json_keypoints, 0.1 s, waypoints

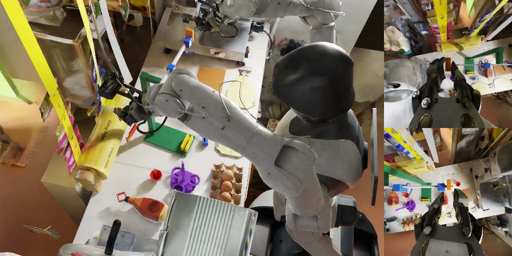R 486 -307 431, 70 -10 -71, -14 -99 0, 22. L 577 173 501, 70 -10 -71, -13 -99 0, 12. Camera 239 700 1335, 14 -53 -84, -97 -26 1
{"right": {"points": [401.8, -294.8, 515.9, 489.0, -286.0, 431.2, 483.0, -328.0, 431.3]}, "left": {"points": [493.3, 184.4, 586.8, 574.7, 156.9, 501.5, 579.0, 188.8, 501.4]}}

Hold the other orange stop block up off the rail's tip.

{"right": {"points": [402.1, -294.8, 516.6, 489.2, -285.0, 431.8, 483.1, -328.2, 431.7]}, "left": {"points": [493.6, 181.6, 600.7, 576.1, 161.0, 515.4, 578.7, 180.9, 515.5]}}
